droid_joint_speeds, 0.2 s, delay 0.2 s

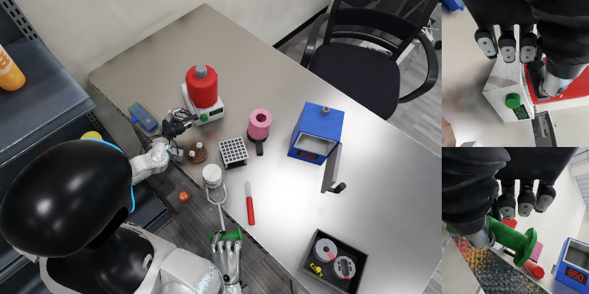R joints 32 -28 23 2 -91 22 -76, 118 -160 25, 67 33 -66, -58 -32 -75, 20, tips 14 -89 135, 12 -122 135, 15 -88 86, 26 -92 78, 38 -100 70. L joints -41 22 -31 4 -23 22 51, 402 21 91, 63 -78 -1, 76 62 -18, 20, tips 6 87 129, 6 123 129, 11 95 81, 26 99 78, 41 102 69. Camera 1 -184 781, 43 13 -89, 28 -96 0

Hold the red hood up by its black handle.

[0.00, 0.00, 0.00, 0.00, 0.00, 0.00, 0.00, 1.00, 0.000, 0.000, 0.000, 0.000, 0.000, 0.000, 0.000, 0.000, 0.000, 0.000, 0.000, 0.000, 0.000, 0.000, 0.000, 0.00, 0.01, 0.01, 0.01, 0.00, 0.00, -0.01, 0.63, 0.000, 0.000, 0.000, 0.000, 0.000, 0.000, 0.000, 0.000, 0.000, 0.000, 0.000, 0.000, 0.000, 0.000, 0.000]
